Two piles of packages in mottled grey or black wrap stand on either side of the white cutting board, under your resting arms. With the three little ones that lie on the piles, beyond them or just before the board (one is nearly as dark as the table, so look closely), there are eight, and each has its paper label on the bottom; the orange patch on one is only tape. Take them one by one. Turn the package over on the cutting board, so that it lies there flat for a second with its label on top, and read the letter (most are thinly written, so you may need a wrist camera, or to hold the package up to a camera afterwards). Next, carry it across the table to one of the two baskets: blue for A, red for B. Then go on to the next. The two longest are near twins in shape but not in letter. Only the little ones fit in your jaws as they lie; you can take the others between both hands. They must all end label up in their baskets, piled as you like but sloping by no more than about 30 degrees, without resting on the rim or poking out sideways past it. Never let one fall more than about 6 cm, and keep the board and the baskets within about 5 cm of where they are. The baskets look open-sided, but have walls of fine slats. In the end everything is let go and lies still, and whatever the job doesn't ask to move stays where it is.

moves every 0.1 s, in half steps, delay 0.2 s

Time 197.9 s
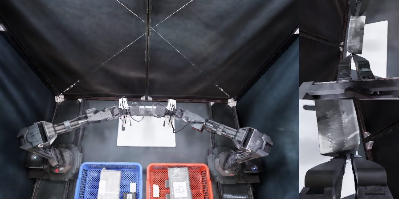C564 R519773363447575539482535408000 L486771362555574538517535408000

R472542397475482504500 L527566390472520502500
R472544402475482504500 L523570397470518503500
R472550408476484506500 L523572402470518500500
R474552415475484507500 L524572411472518499500
R473554425479486508500 L521576422474514499500
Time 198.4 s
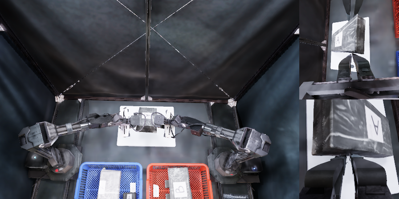C564 R519785348446582519491516402000 L486784347554582518507517402000

R475556435482490508500 L522574434479512497500
R476554446488494508500 L523572448486508495500
R475554453493494507500 L522568458491504495500
R482550460496496504500 L517560467496500496500
R488544462 L511556467496502499500
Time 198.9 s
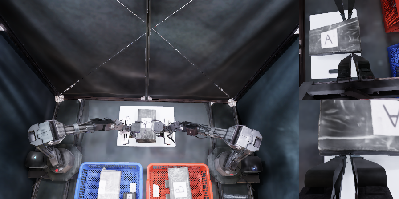C564 R518801339446584503497502400000 L486801337554584501499502400000

R504528466499496501500 L496542472497502500500
R517516472499496499500 L479532478496502502500
R525506493 L470522500
R532502515 L463518518495502506500
R525498547 L467514546495498506500
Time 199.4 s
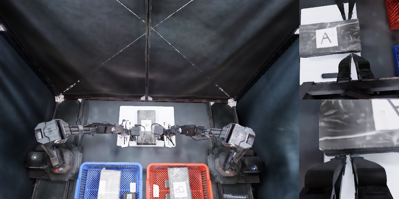C564 R519810336445584502498500400000 L486809335555583500499501400000

R519496557 L477512555
R507496549 L490512544
R503496538 L492512536
R499494534 L494512527
R499492531 L494512524
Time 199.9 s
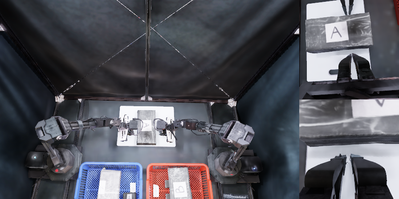C564 R523811345446584501498499400000 L482809344554584500499500400000

R500492527 L494512522
R500492521 L492514515
R499490516 L493514507
R498492514 L495512506
R499492516 L493512507
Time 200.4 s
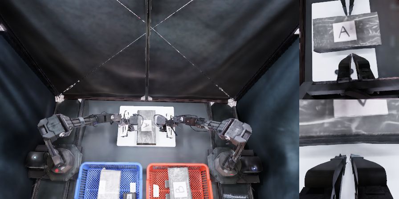C564 R523811351446584500498499400000 L483809350555584500500500400000

R500492518 L493514510
R499492516 L495512506
R498490509 L495512503
R500492503 L494512495
R500492500 L493512496
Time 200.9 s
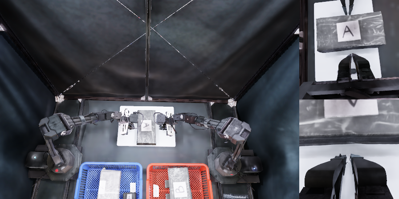C564 R523811354446584500498499400000 L483809353554584500500500400000

R500492500 L494510495
R500492500 L494512492
R499492501 L494510495
R499492501 L496508496
R499492501 L497504497
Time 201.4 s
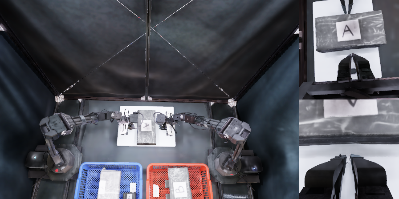C564 R523811354447584500499499400000 L482810353554584499499499400000

R500494500 L497504497
R499494501
hold
L497504497
hold
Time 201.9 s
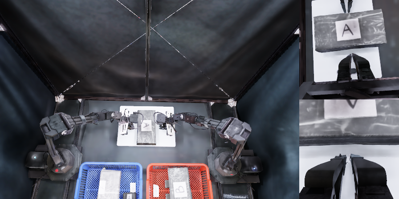C564 R523810354446584501499500400000 L482810353554584498499499400000

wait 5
R492500500 L504500501
R483500504500498500500 L511498499501498499500
R469498504500496503500 L521496500
R459502504499494501500 L530496500501496499500
R457502494499494501500 L539488495
R460498485499494501500 L542482492503500494500
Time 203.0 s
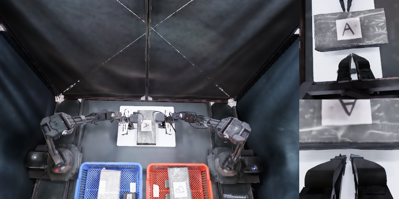C564 R521809356445583501500501400000 L482811353553585499500499400000

R469494483 L535480491503504494500
R474492482499496501500 L531476496504502493500
R471478482 L529462494504502493500
R471466479 L528448490504502493500
R466448466502496504500 L522428479504502493500
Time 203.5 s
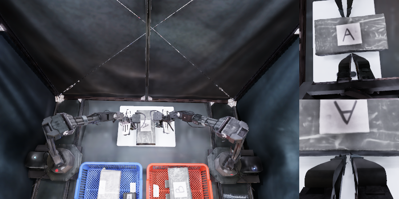C564 R517808356445583500501501400000 L485811353553585500502499400000

R461432457503496505500 L515412471505504491500
R454424443503494505500 L511406458505504491500
R450424433502492507500 L504408447505504491500
R447424428502492507500 L500412441504504493500
R446424425500492506500 L498414439504504493500
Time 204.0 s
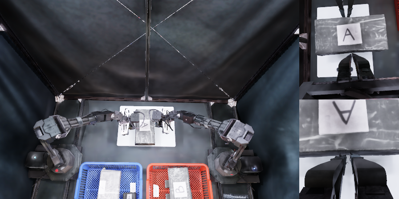C564 R516798353445583501499501400000 L483801350553585501503499400000

R445426421503492505500 L496416435504504493500
R443428420503492505500 L496420435504504493500
R442434415502492507500 L494424432504506493500
R442434415502492507500 L489430431503504494500
R440438411502492507500 L491434430503504494500
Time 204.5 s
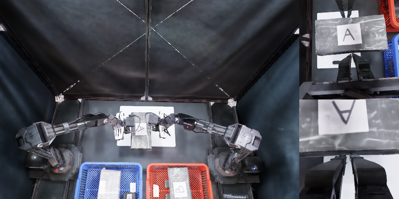C564 R510786342445583501499500400000 L478788339553585501503499400000

R440440411502492507500 L489438428503504494500
R440444408500492508500 L488442427503504494500
R438446407500492508500 L487446424503504494500
R438452404500494508500 L486452426503504494500
R437454403502494510500 L485460424503504494500
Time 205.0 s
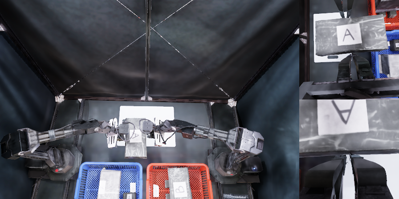C564 R503777329445584500499500400000 L471778325551586500503499400000

R437460403502494510500 L483464423503504494500
R438466404500492508500 L483470423501504496500
R438474404500494508500 L482474425501504496500
R437478406500494508500 L480480426
R437482403500494508500 L481484429503504494500
